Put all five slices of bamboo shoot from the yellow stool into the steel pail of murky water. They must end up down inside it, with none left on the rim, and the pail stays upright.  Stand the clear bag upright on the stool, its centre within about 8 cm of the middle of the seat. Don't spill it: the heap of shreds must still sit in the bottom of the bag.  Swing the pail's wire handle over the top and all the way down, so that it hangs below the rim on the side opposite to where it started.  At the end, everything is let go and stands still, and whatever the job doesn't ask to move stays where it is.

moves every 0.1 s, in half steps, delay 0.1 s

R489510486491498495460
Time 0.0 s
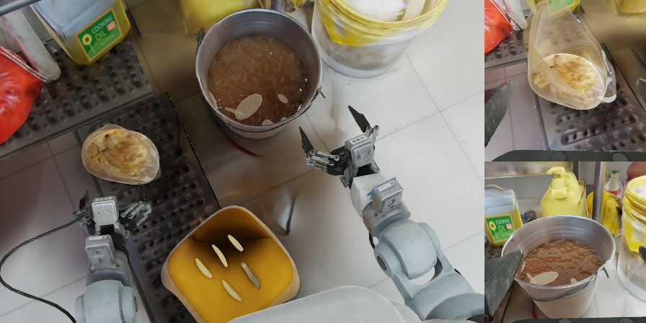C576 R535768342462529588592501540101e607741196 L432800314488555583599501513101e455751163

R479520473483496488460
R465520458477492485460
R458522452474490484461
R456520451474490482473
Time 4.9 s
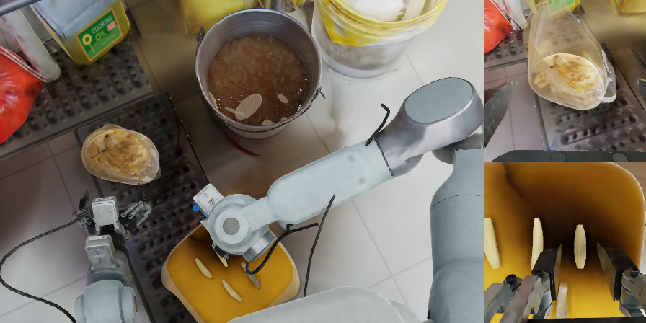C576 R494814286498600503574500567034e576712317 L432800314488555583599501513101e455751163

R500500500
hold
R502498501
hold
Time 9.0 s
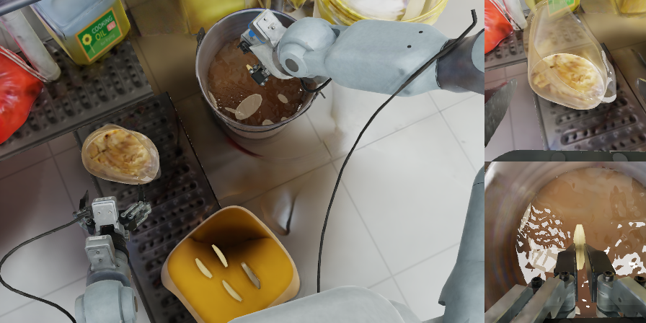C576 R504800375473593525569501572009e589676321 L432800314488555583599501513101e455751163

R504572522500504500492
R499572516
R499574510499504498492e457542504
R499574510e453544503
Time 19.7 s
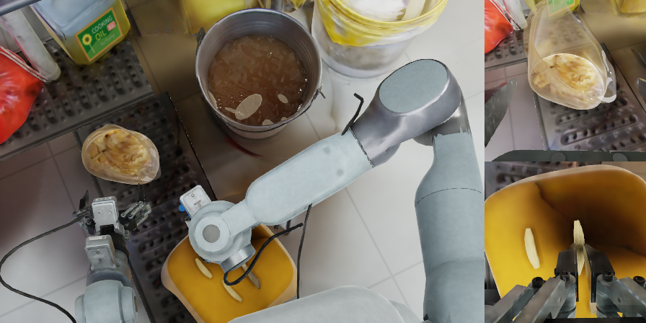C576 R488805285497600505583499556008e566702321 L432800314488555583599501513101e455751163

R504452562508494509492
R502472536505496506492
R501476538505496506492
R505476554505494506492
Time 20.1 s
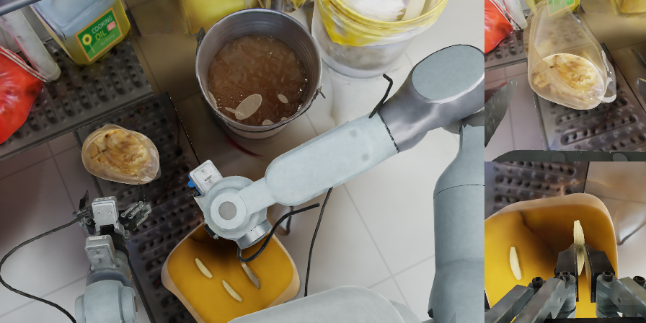C576 R490798295493599509581500559008e575695322 L432800314488555583599501513101e455751163

R508472571508496507492
R506478571508496507492
R508482569507494506492
R510486572505496506492
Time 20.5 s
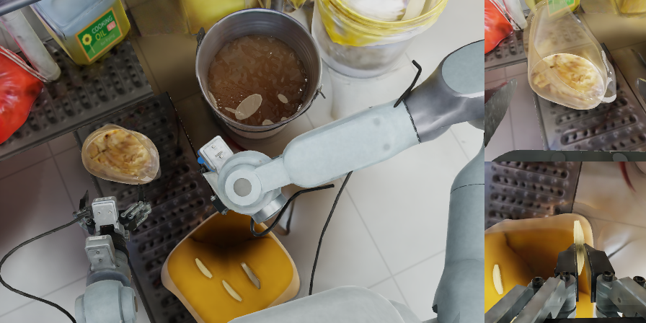C576 R492794308489598513578500563008e583690322 L432800314488555583599501513101e455751163

R513490575505498504492
R510492576507498504492
R511494574507496506492
R512494572505496506492
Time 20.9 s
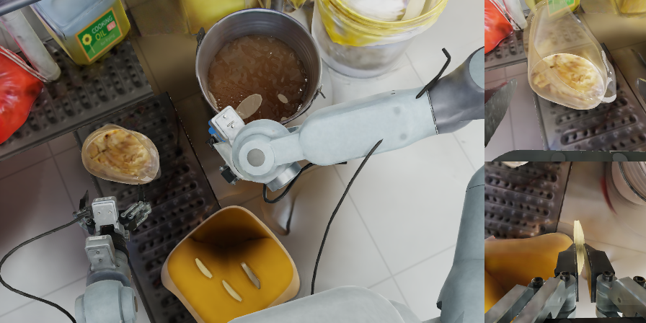C576 R495793323485597517576501565008e590686320 L432800314488555583599501513101e455751163

R513494575505498504492
R511494574505498504492
R513494575505498504492e509468498
R514494577505498504492e506464500
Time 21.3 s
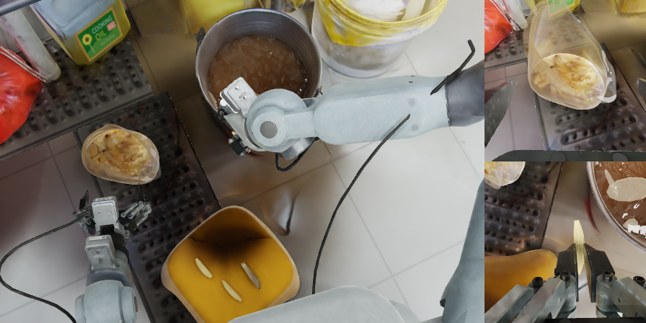C576 R498793337482597519574501567008e595684319 L432800314488555583599501513101e455751163

R514492577507496504492
R515496576507498504492
R513496575505498504492e498472501
R513494575505496504492e493464504
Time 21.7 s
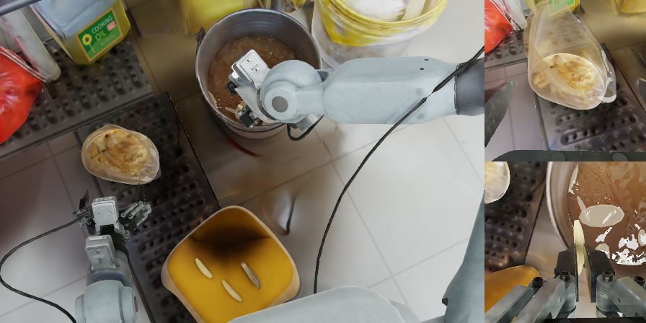C576 R500793349479595522572500569008e597681319 L432800314488555583599501513101e455751163

R512498579507496504492
R511510574505498504492
R512514571503500503492e479486508
R506530562503500503492e467490513
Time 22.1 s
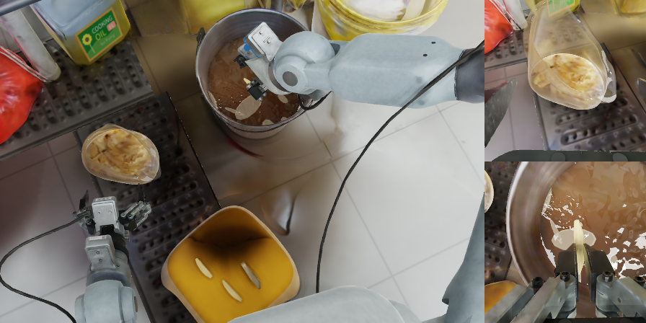C576 R503793364475594524570500571008e596677319 L432800314488555583599501513101e455751163

R504538564
R505544554504500501492
R502554540
R498564529e455526511
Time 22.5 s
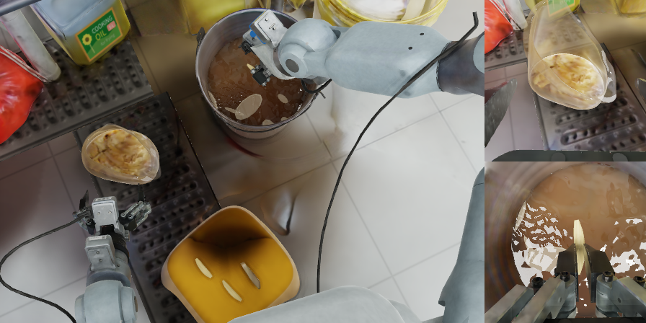C576 R505803377474593526570500571008e589679321 L432800314488555583599501513101e455751163

R494566521500502500492e448528512
R494566519499504498492
R493568515
R490568512
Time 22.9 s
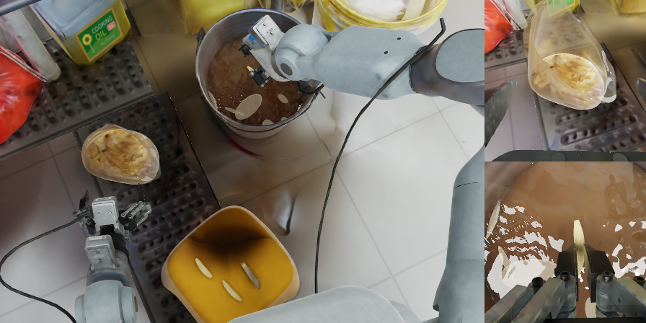C576 R505815380475593526571499570008e581685323 L432800314488555583599501513101e455751163

R492570512500504500492
R492570512
R491568510498504499492
R492566512
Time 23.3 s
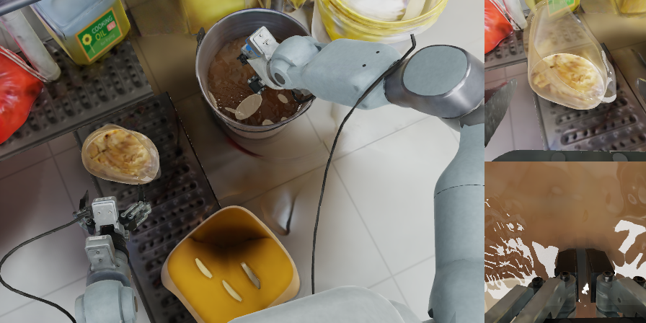C576 R504832382476594526573500569008e573697322 L432800314488555583599501513101e455751163

R490558512
R493550510500502500492
R495538511
R493524508
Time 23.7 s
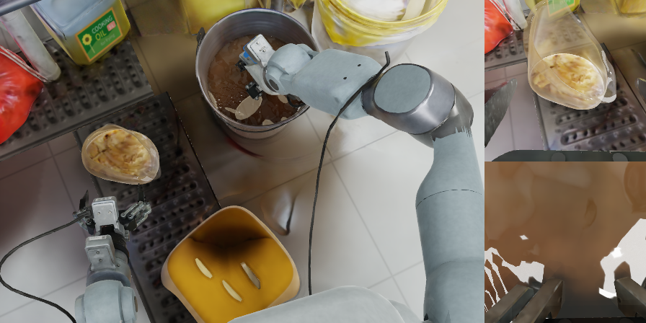C576 R504842383477594525574500568008e566706320 L432800314488555583599501513101e455751163

R494520507500502500492
R490518505
R489516501
R491514502
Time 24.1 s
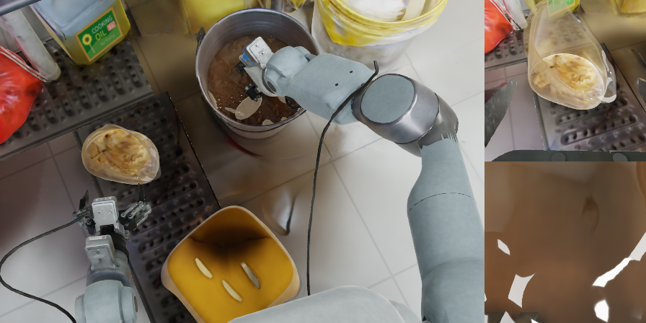C576 R504848385477594525574500567008e562711318 L432800314488555583599501513101e455751163

R491512502500502500492
R492508500
R491508502500500500526
R491510502500500500526
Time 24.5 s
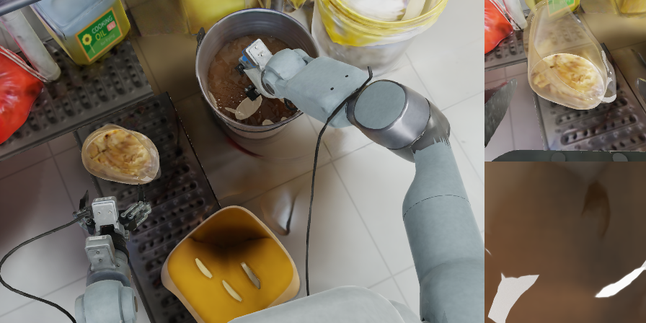C576 R504851385478594526575499566010e560714317 L432800314488555583599501513101e455751163

R490506499499500502521
R492502498499500502506
R492498500
R492498500
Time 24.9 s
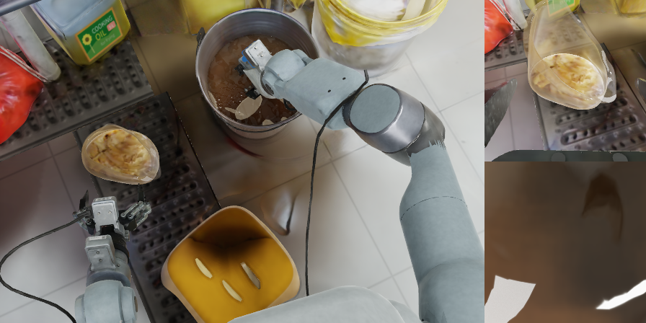C576 R504852385478594525575499566032e558715316 L432800314488555583599501513101e455751163

R492498500
R492498500
R492498500
R494498500
R496498501
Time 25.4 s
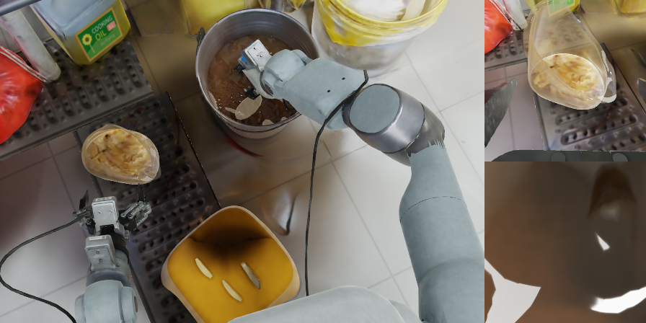C576 R503852385478594526575500566032e558715316 L432800314488555583599501513101e455751163

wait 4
R501470496500498500500
R502440492
R504406493501496502500
R501390482501492502500
